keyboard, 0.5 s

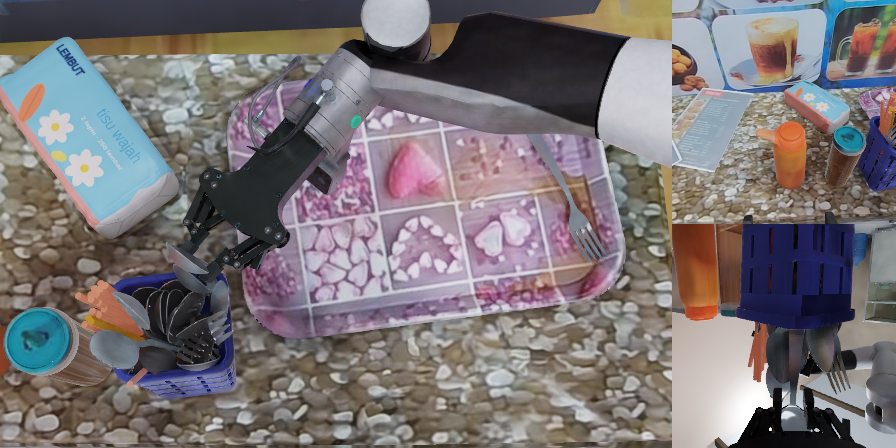R -112 728 169, -64 15 -75, 76 0 -65, 20. L -392 701 -61, 0 58 82, 100 2 -1, 69. Camera 959, 0 97 26, 100 0 0

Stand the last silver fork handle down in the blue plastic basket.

R> z23
